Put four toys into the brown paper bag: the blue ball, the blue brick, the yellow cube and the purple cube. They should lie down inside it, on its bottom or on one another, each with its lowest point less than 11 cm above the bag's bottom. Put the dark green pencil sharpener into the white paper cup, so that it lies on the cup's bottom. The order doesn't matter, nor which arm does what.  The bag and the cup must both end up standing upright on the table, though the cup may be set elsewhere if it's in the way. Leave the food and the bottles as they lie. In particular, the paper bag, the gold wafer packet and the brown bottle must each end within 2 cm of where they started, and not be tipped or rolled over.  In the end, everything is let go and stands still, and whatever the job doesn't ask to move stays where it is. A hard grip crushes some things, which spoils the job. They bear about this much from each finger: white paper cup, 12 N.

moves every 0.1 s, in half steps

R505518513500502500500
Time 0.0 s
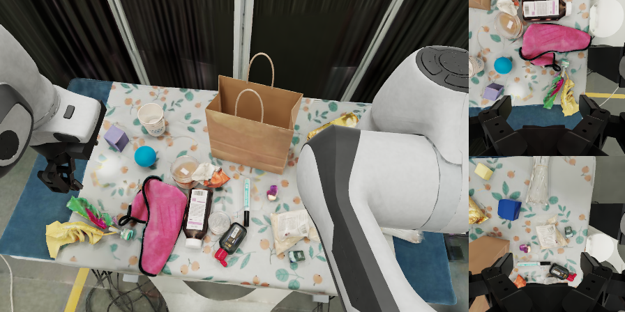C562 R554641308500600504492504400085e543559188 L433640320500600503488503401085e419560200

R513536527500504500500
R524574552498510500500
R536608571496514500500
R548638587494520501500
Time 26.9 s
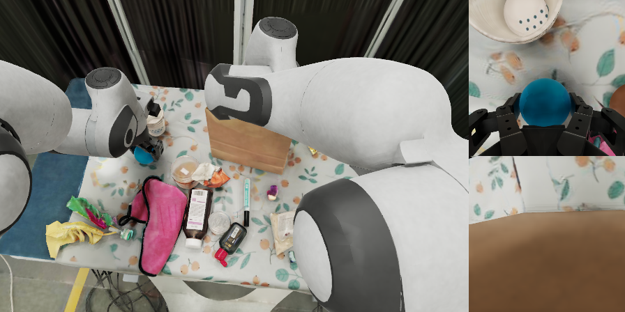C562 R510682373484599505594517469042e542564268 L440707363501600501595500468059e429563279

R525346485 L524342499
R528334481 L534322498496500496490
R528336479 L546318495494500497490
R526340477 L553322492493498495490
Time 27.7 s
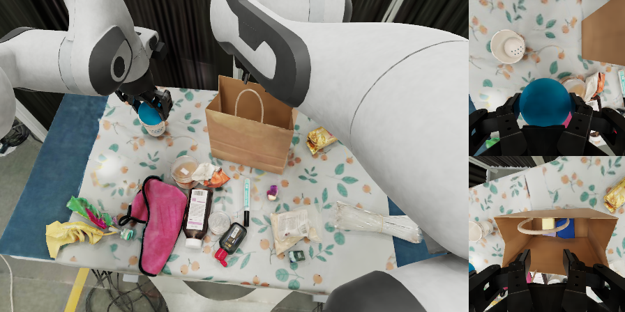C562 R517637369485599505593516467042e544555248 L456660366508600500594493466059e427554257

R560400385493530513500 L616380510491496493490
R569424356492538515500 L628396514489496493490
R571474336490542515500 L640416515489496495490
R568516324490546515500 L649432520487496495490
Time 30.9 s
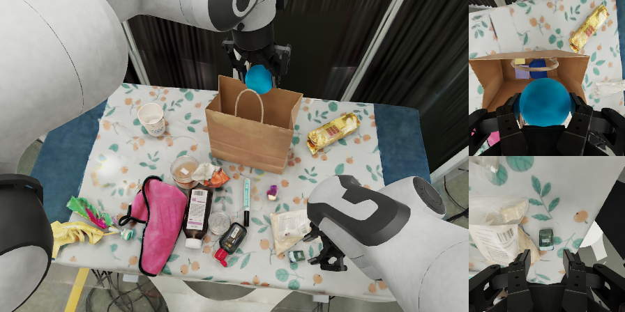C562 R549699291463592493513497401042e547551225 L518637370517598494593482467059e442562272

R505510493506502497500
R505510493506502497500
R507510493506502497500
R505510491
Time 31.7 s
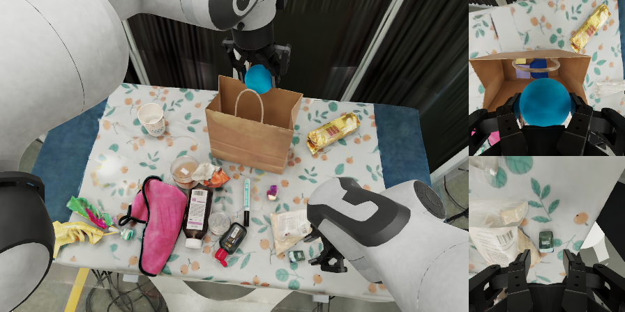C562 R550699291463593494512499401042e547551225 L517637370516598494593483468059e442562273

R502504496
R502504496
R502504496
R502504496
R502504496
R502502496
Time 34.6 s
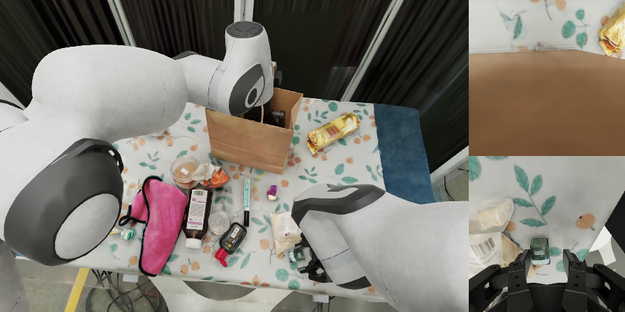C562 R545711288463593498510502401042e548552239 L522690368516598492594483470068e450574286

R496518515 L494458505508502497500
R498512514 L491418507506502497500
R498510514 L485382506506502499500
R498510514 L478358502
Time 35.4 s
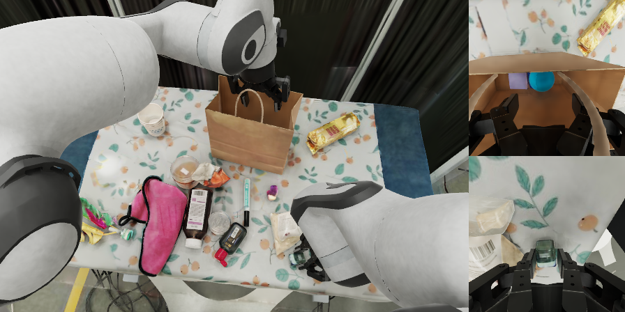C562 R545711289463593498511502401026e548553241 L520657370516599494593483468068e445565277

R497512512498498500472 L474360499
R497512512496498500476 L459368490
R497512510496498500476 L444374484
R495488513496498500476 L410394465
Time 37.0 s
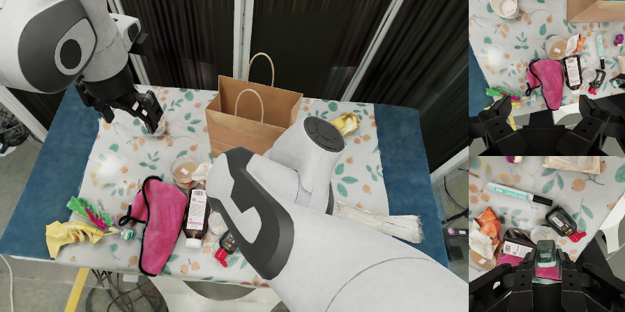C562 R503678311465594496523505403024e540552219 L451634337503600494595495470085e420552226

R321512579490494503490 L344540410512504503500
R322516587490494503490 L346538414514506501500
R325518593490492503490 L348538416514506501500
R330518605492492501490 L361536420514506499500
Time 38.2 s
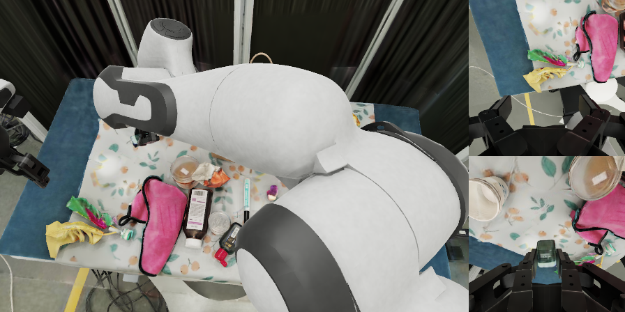C562 R445674359463592491537506407024e529570274 L404641315498600497596501470085e417561198

R480534689489498495490 L506516495507506493500
R488540666491500493490 L506516497507506493500
R493544646491500493490 L506516497507506493500
R498550609493502491490 L506516497507506493500
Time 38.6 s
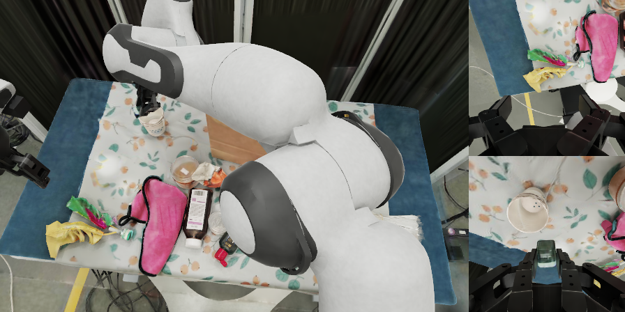C562 R443676381462592489538505408024e525586288 L404642315498600497596501470085e417561198

R501552582495502490490 L506516497507506493500
R504546552495502490490 L506516497507506493500
R506536534495502490490 L506514497508506495500
R510526521495504490490 L506510497506504495500
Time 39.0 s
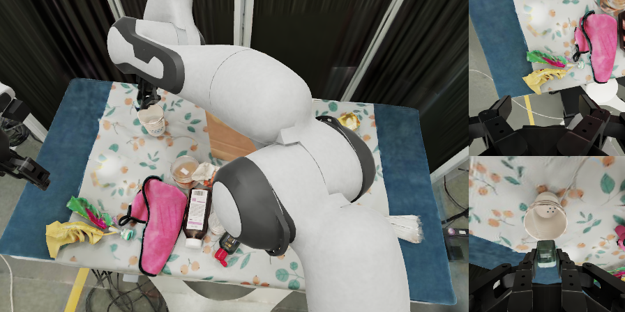C562 R441679387461591488539504408024e523595293 L404643314499600499595500468085e417562197

R514520515497504488490 L506504499
R517520512497504488490 L506500501
R517520510497502488490 L506500503
R519522510497502488490 L504500504
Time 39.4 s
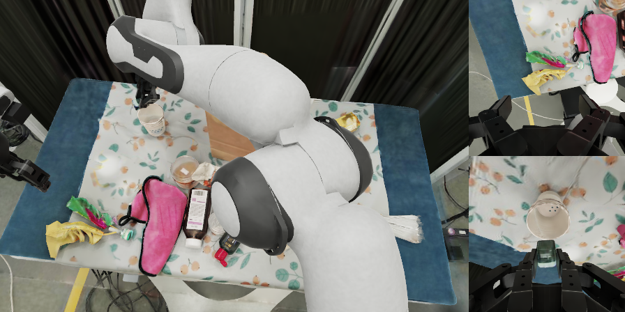C562 R440679388460591488538505408024e522596293 L404643314499600499595500468085e416562195

R519524510495502488490 L504500504
R521524508495502488490 L504500504
R521524510497504488490 L504500504
R519524510497504488490 L504500504
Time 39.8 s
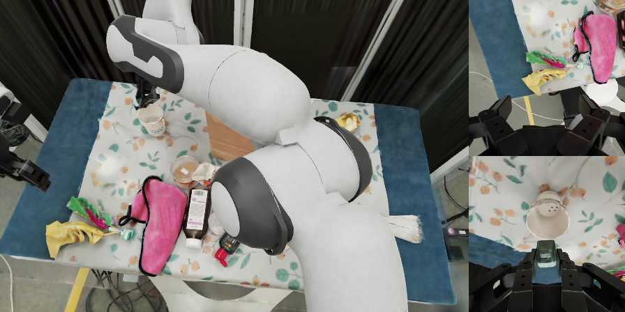C562 R441679388461591488539505408024e522596293 L404643314499600500595500468085e416562195

R519524510497504488490 L504500504
R519524508497504488490 L506500503
R519524510497504488490 L506500501
R519524510497504488490 L506500501
R519524510497504488490 L506500501
R519524510497504488490 L506500501
R519524510497504488490 L506500501
R515520508497502490490 L504500502
R509514507497502494490
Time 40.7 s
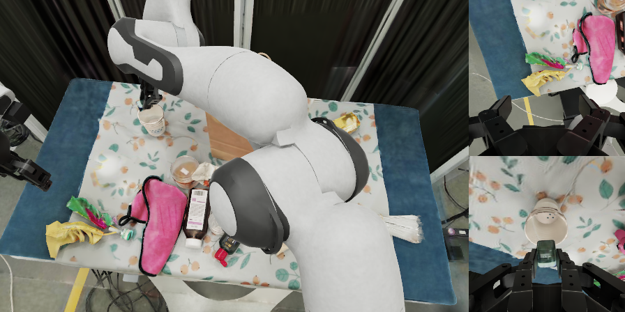C562 R443681389464593488538502407024e522597294 L405643314500600500595500468085e416562195

R502506504
hold
hold
hold
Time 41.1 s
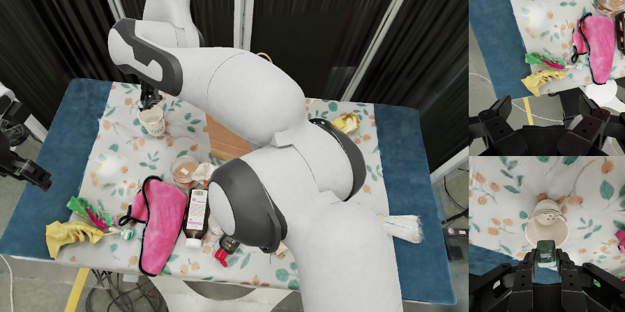C562 R443682389465593487537501407024e521599294 L405643314500600500595500468085e416562195

hold
hold
hold
hold
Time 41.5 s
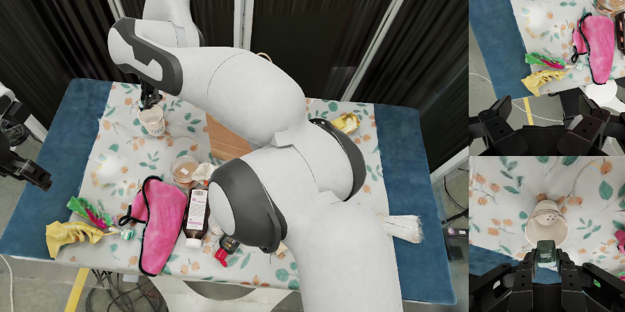C562 R443682389465593487537501407024e521599294 L405643314500600500595500468085e416562195

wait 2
R502518502
R504536504
R502550504
R500558504
R497554506
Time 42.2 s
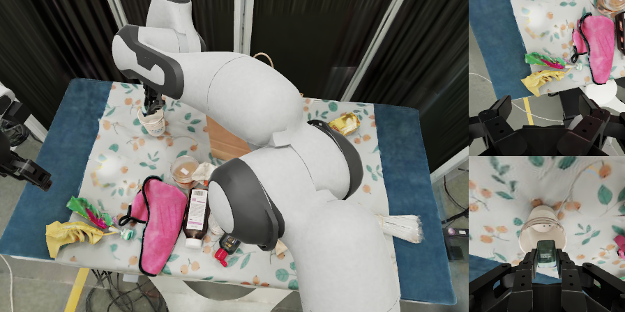C562 R444688388466593485537498407024e521601295 L405643314500600500595500468085e416562195

R495544511506498503490
R495532511506498503490
R495522513506498503490
R495512513506498503514
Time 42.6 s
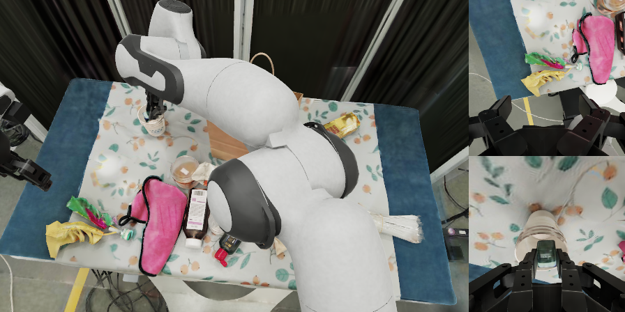C562 R444693388466593484536497407024e521603296 L405643314500600500595500468085e416562195

R495506513508498503507
R495502513508498503507
R495502511508496503500
R495486511506496503500
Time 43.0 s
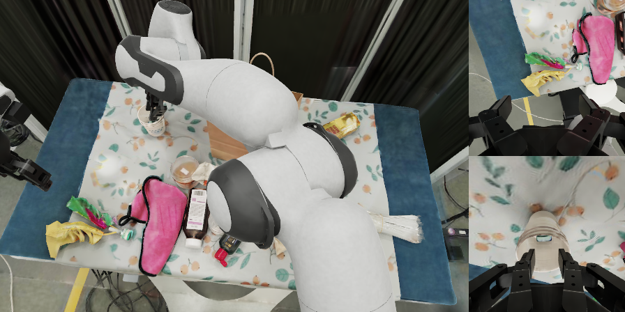C562 R444694388466593485536498407031e520604296 L405643314500600500595500468085e416562195

R497468510506496503500
R497444510506498503500
R498426504504498504500
R502406498
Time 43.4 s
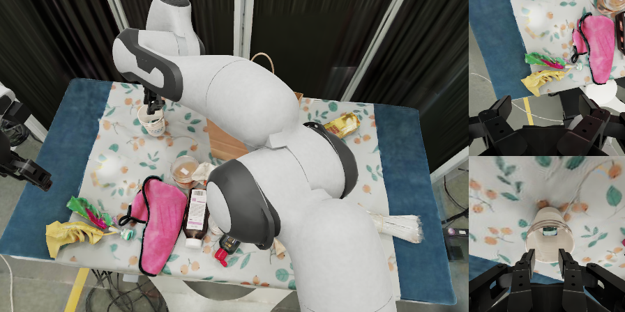C562 R443688391466593487536501407031e520602295 L405644314500600500595500468085e416562196

R503392494
R503396490
R503406490
R503430490498500502540
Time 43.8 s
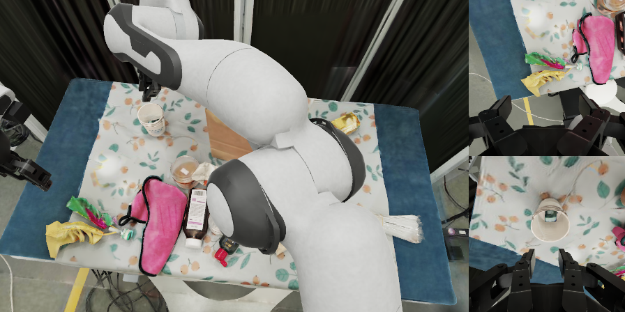C562 R443674391466593488537502407033e521598294 L405643314500600500595500468085e416562196

R501450490498500502540
R501470490498500502540
R501484490498500502540
R499490490498500502531
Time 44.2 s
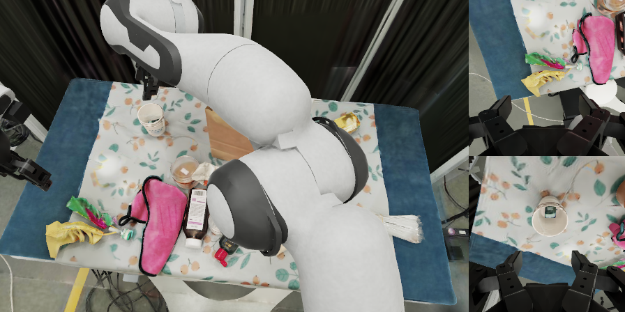C562 R443670391466593488537502407068e521597293 L405643315500600500595500468085e416562196

R499492490498500502522
R499492490498500502512
R499492490
R499492490
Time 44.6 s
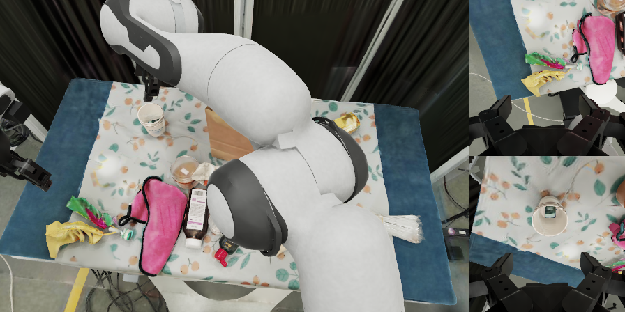C562 R443670391466593488537502407085e521596293 L405643315500600500595500468085e416562196

R501492490
R501492490
R501494490
R501496492
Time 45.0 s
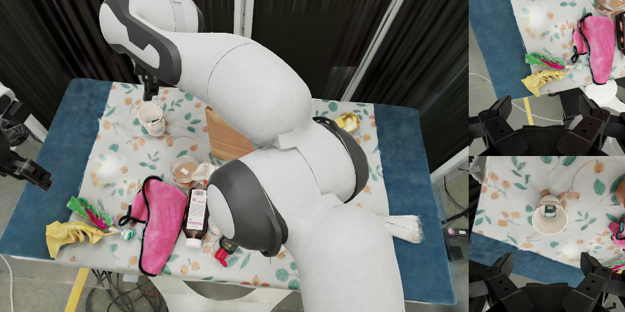C562 R443669391466593488537502407085e521596293 L405643315500600500595500468085e416562196

R501498492
R501498492
R503500494
R503500494
R503500494
R504498496
R504498496
R504498496
R504498496
R504500496
R504500496
R504500496
R504500496
R504500496
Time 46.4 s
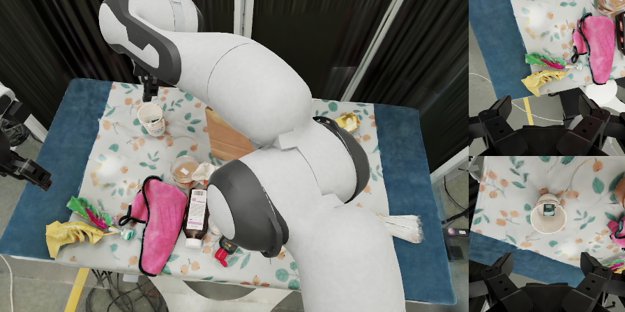C562 R443669390465593487537501407085e521596293 L405643315500600500595500468085e416562196

R504498498
R504498498
hold
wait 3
R504500500
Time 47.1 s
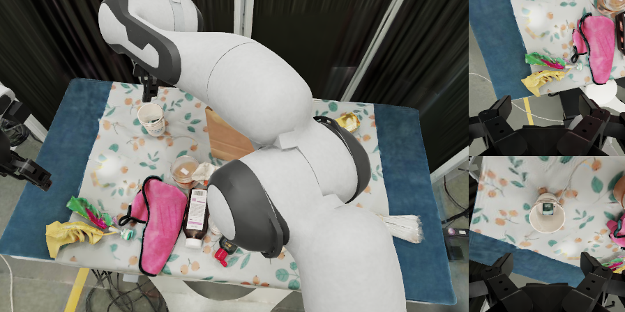C562 R443669389465593487537501407085e521595292 L405643315500600500595500468085e416562196

R504500502
hold
hold
hold
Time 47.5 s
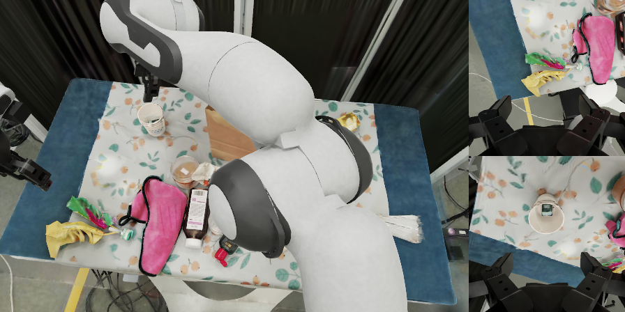C562 R444668389465593487537501407085e522595292 L405643315500600500595500468085e416562196

hold
hold
hold
hold
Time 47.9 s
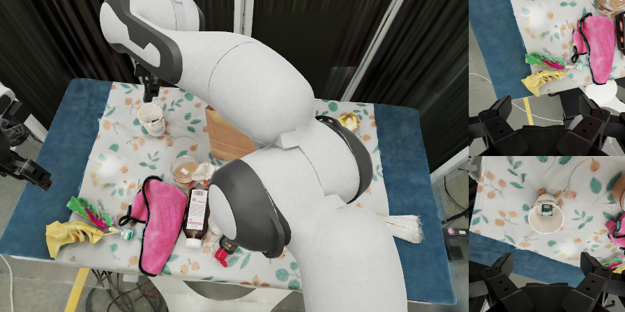C562 R444668389465593487537501407085e522595292 L405643315500600500595500468085e416562196

done
